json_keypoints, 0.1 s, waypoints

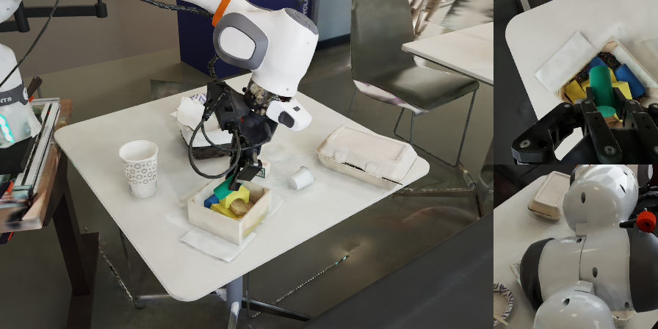R 537 -421 119, -35 -2 -94, -6 100 0, 28. Camera 428 -1177 684, 15 81 -57, 99 -17 1
{"arm": {"points": [579.1, -418.6, 231.3, 538.3, -445.0, 119.0, 535.3, -396.8, 119.1]}}

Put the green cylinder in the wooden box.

{"arm": {"points": [579.4, -416.2, 195.2, 539.3, -429.0, 82.4, 538.2, -408.6, 82.3]}}
